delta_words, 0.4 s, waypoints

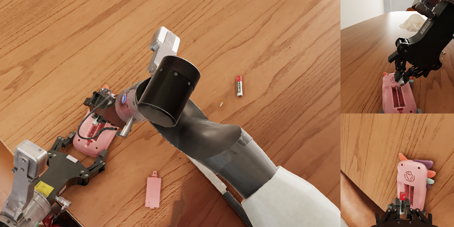R -125 772 333, -48 84 24, 77 54 -35, 9. L -159 825 288, 47 38 80, 86 0 -50, 63. Camera 844, 0 92 40, 100 0 0

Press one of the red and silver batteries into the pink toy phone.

R left 18 down 19 near 5 cw 1 close 9 L tipaway 0 close 10
